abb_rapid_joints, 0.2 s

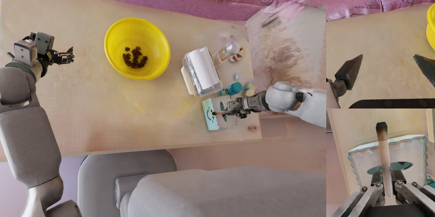R joints -125 -16 46 112 15 -24 -34, 269 -390 117, -1 -1 -100, 100 8 -1, 15. L joints 65 -78 -48 -93 11 28 43, 532 321 133, 77 -25 -59, -31 -95 1, 88. Camera 151 200 850, 17 -34 -92, -7 -94 33
T_ROB_R: MoveAbsJ [-125.4,-16.2,45.7,111.8,14.5,-23.7,-34.3], vmax, fine, tool0;
T_ROB_R: g_MoveTo 14.5;
T_ROB_L: MoveAbsJ [64.6,-78.3,-48.1,-92.7,11.0,27.9,42.6], vmax, fine, tool0;
T_ROB_L: g_MoveTo 88.2;

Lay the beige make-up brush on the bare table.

T_ROB_R: MoveAbsJ [-114.1,-12.1,39.9,114.8,11.3,-24.4,-40.2], vmax, fine, tool0;
T_ROB_R: g_MoveTo 0.0;
